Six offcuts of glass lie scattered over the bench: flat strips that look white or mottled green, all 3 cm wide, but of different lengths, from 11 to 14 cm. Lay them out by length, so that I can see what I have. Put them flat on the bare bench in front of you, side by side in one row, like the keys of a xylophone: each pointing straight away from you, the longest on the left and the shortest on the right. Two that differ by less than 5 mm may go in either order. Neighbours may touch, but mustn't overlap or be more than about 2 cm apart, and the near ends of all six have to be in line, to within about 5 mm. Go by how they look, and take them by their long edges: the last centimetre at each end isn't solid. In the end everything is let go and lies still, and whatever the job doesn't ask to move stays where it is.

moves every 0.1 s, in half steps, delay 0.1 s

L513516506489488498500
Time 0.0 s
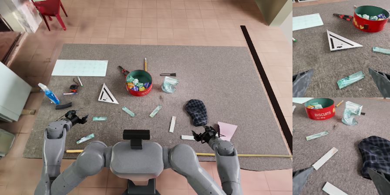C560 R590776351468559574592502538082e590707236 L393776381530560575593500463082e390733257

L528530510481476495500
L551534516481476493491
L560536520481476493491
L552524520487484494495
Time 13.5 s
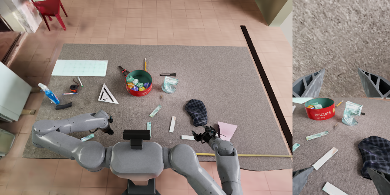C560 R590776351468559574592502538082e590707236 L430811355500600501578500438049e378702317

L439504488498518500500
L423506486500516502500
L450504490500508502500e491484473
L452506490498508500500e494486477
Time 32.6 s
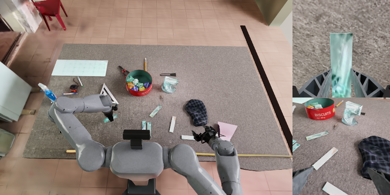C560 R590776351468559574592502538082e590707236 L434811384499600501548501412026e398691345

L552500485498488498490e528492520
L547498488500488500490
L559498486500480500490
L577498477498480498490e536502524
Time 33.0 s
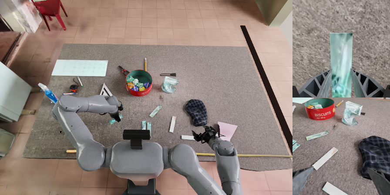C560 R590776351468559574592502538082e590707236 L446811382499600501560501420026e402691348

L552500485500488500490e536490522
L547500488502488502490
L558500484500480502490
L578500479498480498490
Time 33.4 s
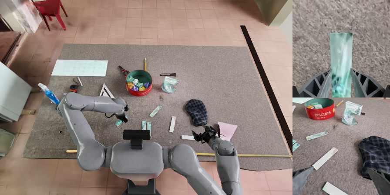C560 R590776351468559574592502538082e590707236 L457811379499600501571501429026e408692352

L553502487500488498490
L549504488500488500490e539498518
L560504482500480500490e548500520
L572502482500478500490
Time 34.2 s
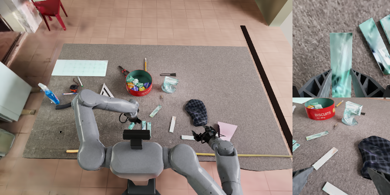C560 R590776351468559574592502538082e590707236 L480811373499600500587501451026e424694358

L550504486500488500490
L550506486500488498490
L561508486500478500490
L576510479500478500490
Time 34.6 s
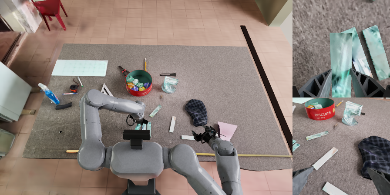C560 R590776351468559574592502538082e590707236 L492812370499600500593501463026e431698360

L550506486500488500490e518544501
L550510486500486498490e514554498
L562516482498478498490
L575518475498476498490
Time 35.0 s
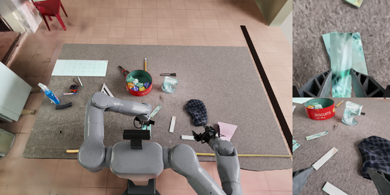C560 R590776351468559574592502538082e590707236 L503814368499600501597501476026e437706361

L550512484500486498490e523550492
L544522485500486498490e518564487
L552536483498478498490
L563544477498476498490
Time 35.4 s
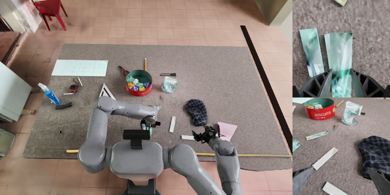C560 R590776351468559574592502538082e590707236 L513818366500600501599500490026e444716359

L540526483498486500490e527554481
L514518489e503548483
L505520495
L501520496
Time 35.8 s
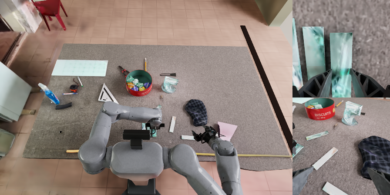C560 R590776351468559574592502538082e590707236 L520823364499600501600501498026e449725356

L502512498
L501508496e495520493
L500506498e492520491
L501504496498498498514
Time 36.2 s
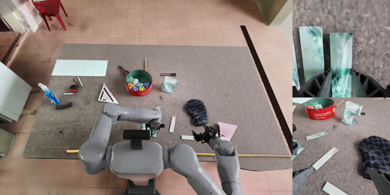C560 R590776351468559574592502538082e590707236 L520825364499600501600501498026e449728355

L500502498500500500510
L500500498500500500506
hold
hold
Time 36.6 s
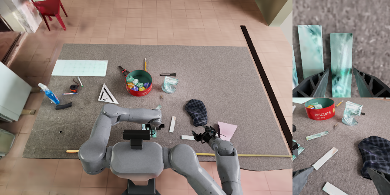C560 R590776351468559574592502538082e590707236 L520826364500600500600500498036e448729355

hold
L500482500
L500464500
L478446504502500500514
L454438506502500500514
L434456507500500500509
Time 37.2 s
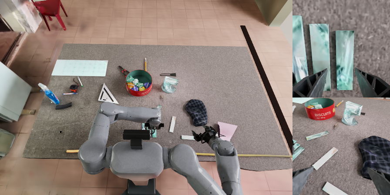C560 R590776351468559574592502538082e590707236 L517818363499600500600501498045e444726356

L430476508
L436488503
L436490503
L432488503
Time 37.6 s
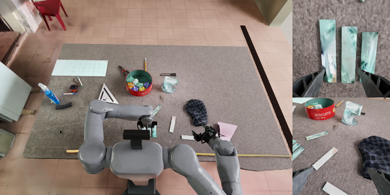C560 R590776351468559574592502538082e590707236 L503813364500600500600500498050e429720356

L436490505
L436490505
L431490501
L436490503
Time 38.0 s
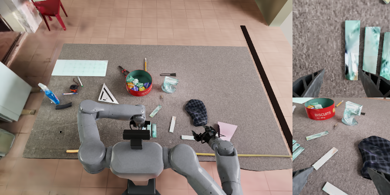C560 R590776351468559574592502538082e590707236 L491811364500600500600500498050e419717354

L436490503
L432488503
L436490503
L438490502
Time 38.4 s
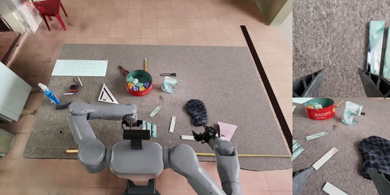C560 R590776351468559574592502538082e590707236 L478809364500600500600500498050e407714350

L432490503
L436490505
L436490503
L431488501
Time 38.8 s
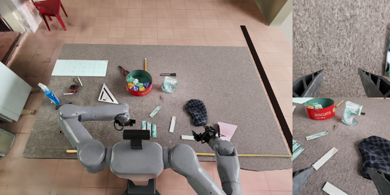C560 R590776351468559574592502538082e590707236 L466807365500600500600500498050e398710343

L436490503
L438490502
L431488501
L438490502
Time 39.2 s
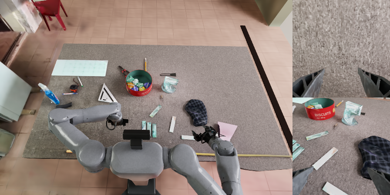C560 R590776351468559574592502538082e590707236 L453805365500600500600500498050e389707335

L438490502
L431490501
L436490503
L438490502
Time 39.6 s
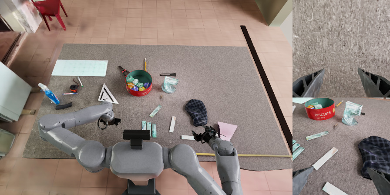C560 R590776351468559574592502538082e590707236 L440803365499600500600501498050e382704325

L432488503
L436490503
L440490502
L445492501
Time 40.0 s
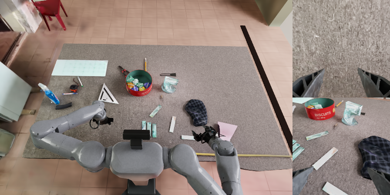C560 R590776351468559574592502538082e590707236 L427801366500600500600500498050e377702317

L450492502
L460494503
L474496504
L474476504
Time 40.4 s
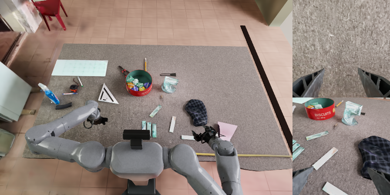C560 R590776351468559574592502538082e590707236 L418800366499600500600501498050e375702310

L468458503
L479468506
L492488503
hold
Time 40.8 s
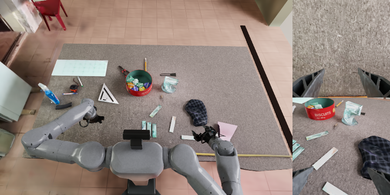C560 R590776351468559574592502538082e590707236 L414795366499600500600501499050e374701306

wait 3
R500506498497496496500e505496503
R499520494490488489500e519488517
R500540488481476481500e536476535
R501556482471464472500e552468554
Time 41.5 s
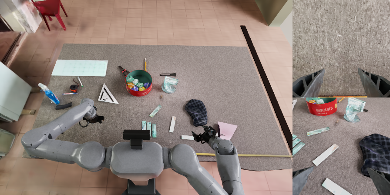C560 R590779350467565569590499544082e593705239 L414795366499600500600501498050e374701306

R505568479466456465500e561464575
R509574478463448460500e564464593
R509578480461442458500e563472609
R509576490463440460500e557482620
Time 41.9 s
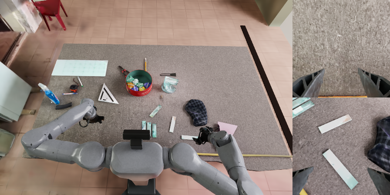C560 R592793345470587540570492571082e603699253 L414795366499600500600501498050e374701306

R504574501467442461500e545494626
R499570508472444464500e533506626
R488566516477448469500e522518618
R481560519482454475500e511526606
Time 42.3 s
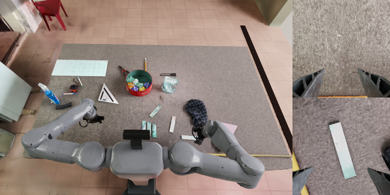C560 R595807346487599510535495594082e612698276 L414795366499600500600501498050e374701306

R473550521487462480500e502528587
R474540516492472487500e498526563
R481526509495482493500e498518539
R492510503497494496500e499508516
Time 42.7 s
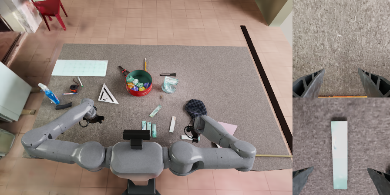C560 R591816350499600501511499599082e613703292 L414795366499600500600501498050e374701306

hold
hold
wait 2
R500510498500500500491
R500518498500500500491
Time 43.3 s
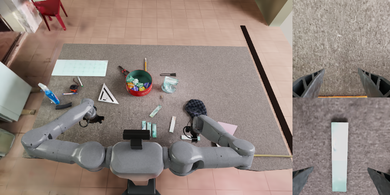C560 R591817350500600500510500600080e613704294 L414795366499600500600501498050e374701306

R501524496498500500484
R499524496498500500489
R499524496500500500484
R499524496500500500489
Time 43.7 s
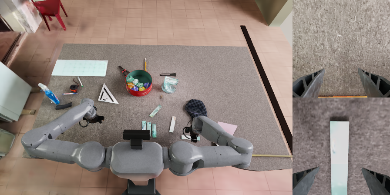C560 R591821350500600500510500600062e612705296 L414795366499600500600501498050e374701306

R499524496498500500484
R500524498500500500489
R500518498500498500494
R499510496
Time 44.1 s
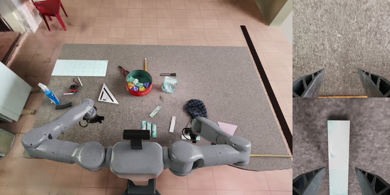C560 R591825349500600500510500600044e612706298 L414795366499600500600501498050e374701306

R500506498
R502504498
R502502498500500500471
R500502500500500500471
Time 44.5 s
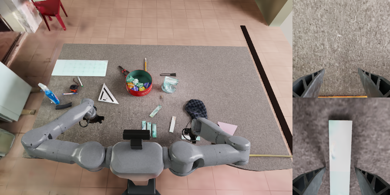C560 R591826349500600500509500600038e612707298 L414795366499600500600501498050e374701306

R500502500500500500483
R502502498500500500489
R502500498500500500489
R500500500500500500489
R500490500
R500478498
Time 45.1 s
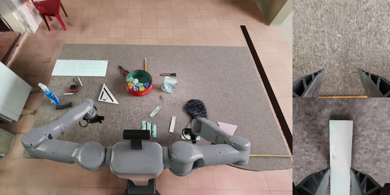C560 R591826349500600500509500600027e612707298 L414795366499600500600501498050e374701306

R498470500500518500490
R499466506502534500490
R495468507502538500490
R493468507502540500490
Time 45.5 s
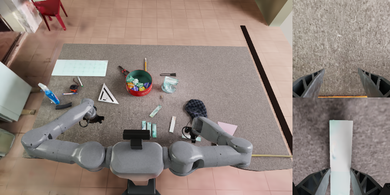C560 R590821348500600499525501597027e612705295 L414795366499600500600501498050e374701306

R489468508502540502490
R489468508502538502490
R495480505502522500490
R497490505
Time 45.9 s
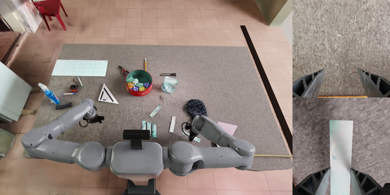C560 R589816349500600499550501587027e613703293 L414795366499600500600501498050e374701306

R498496502
R499496504
R499496504
R499496504
hold
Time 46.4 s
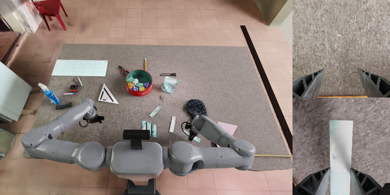C560 R589815349500600500551500586027e613703293 L414795366499600500600501498050e374701306

hold
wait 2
R496500503e500500502
R488500510503500504490e499502504
R473502521505502505490e500504510
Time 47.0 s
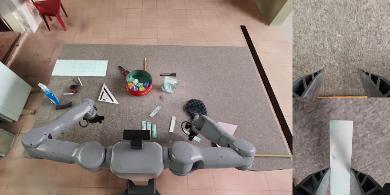C560 R588815350500600501552500586027e613703293 L414795366499600500600501498050e374701306

R463504531509506507490e499508516
R450502541512508508490e497510521
R440502544512508510490e496512525
R433502548512510512490e495516531
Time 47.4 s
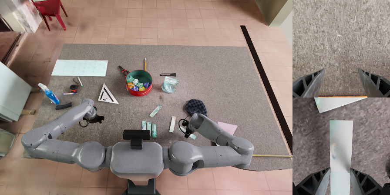C560 R580815357494600508557497582027e612705296 L414795366499600500600501498050e374701306

R429502548512512512490e493516534
R425500549512514510490e492518536
R422498545510516511490e490520538
R421498539508518509490e488520540
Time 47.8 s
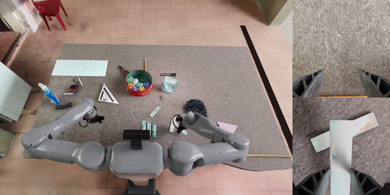C560 R567815367488598517566495575027e611708302 L414795366499600500600501498050e374701306

R426500533505518507490e485522541
R427500524503518506490e483522543
R430502516499518504490e483522541
R432502505494516503490e481522542
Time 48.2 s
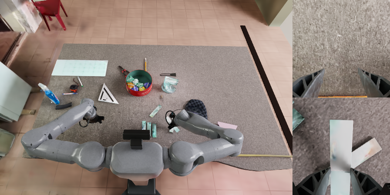C560 R553814373487597522577496563027e608712310 L414795366499600500600501498050e374701306

R437502498494516501490e478522540
R441504489492514499490e478522538
R444504481489510498490e476522538
R451504476487508494490e476520536
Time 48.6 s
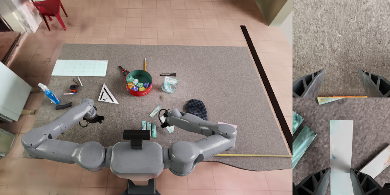C560 R541815372490598517585499552027e604716318 L414795366499600500600501498050e374701306

R455502471485506494490e475520535
R458500468487504494490e477518530
R464500467489502494490e478516526
R468500469489500494490e479514522
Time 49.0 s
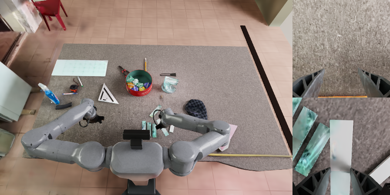C560 R535815366495600509588500548027e600719324 L414795366499600500600501498050e374701306

R475498472489500494490e483512519
R480498477491498495490e486510514
R485498482493498497490e489508510
R490500489e493504507
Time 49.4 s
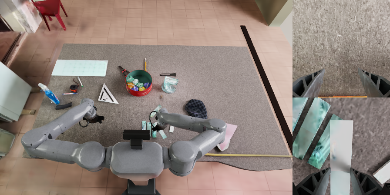C560 R531815361499600501588500548027e597721327 L414795366499600500600501498050e374701306

R495500495e496502503
hold
hold
hold
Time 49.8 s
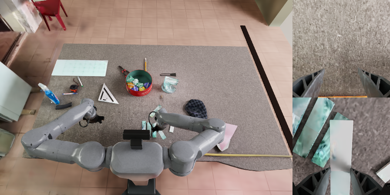C560 R530814360499600500588500548027e596722328 L414795366499600500600501498050e374701306

hold
R490504504e493504507
R465508512498506502490e478508524
R433514525499514506490e455514546
R405516536501520506490e433518562
R383516540499524504490e409520574
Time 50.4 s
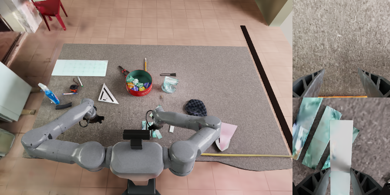C560 R521817363497600500591503541027e590724334 L414795366499600500600501498050e374701306

R364514537499526504490e389516577
R357510532500528502490e376510573
R358502522502528498490e366504563
R365496514501526494490e365496551
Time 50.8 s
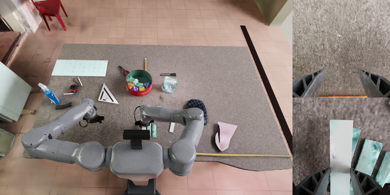C560 R496819369495600499598505519027e569726347 L414795366499600500600501498050e374701306

R375490505501524494490e372492537
R394488499503520493490e388488523
R420488495503514495490e415488512
R451492496502508498490e446492507
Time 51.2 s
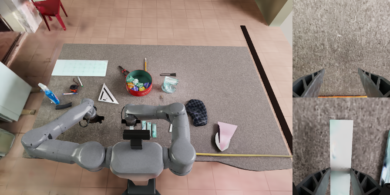C560 R474818369499600499600501501027e547725354 L414795366499600500600501498050e374701306

R480496501e478496502
R497500505
hold
hold
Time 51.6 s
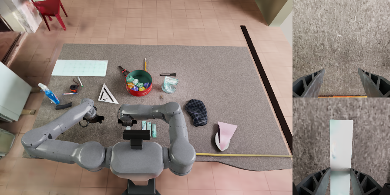C560 R469817369500600500600500498027e541725355 L414795366499600500600501498050e374701306

hold
R496510501
R492522499
R493518497
R493518497
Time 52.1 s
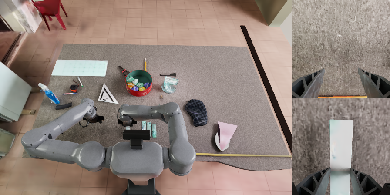C560 R468820369500600500600500498027e540726354 L414795366499600500600501498050e374701306

R494524499
R495518497e496522490
R497518496e498522490
R495520497
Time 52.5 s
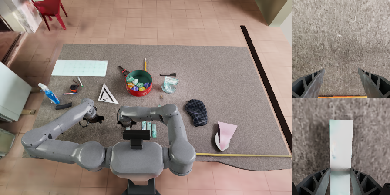C560 R467823369500600500600500499027e539728353 L414795366499600500600501498050e374701306

R498518498
R498512498
R500508500
R500506500
